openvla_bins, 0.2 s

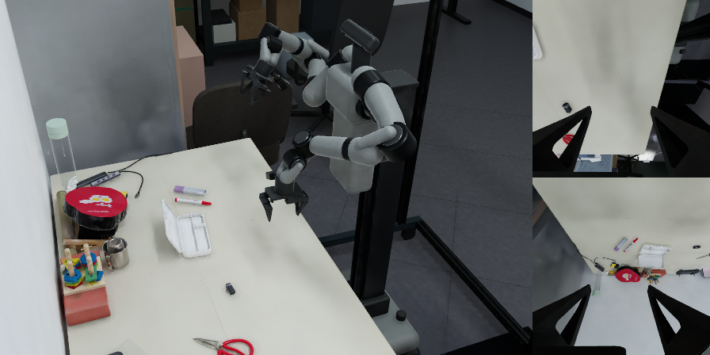R -64 -279 2023, -50 81 29, 36 51 -78, 89. L 52 113 1798, -2 83 55, 94 -17 29, 89. Camera 1254, 0 -83 -56

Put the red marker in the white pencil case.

122 136 130 117 129 121 253 128 128 128 128 128 128 253
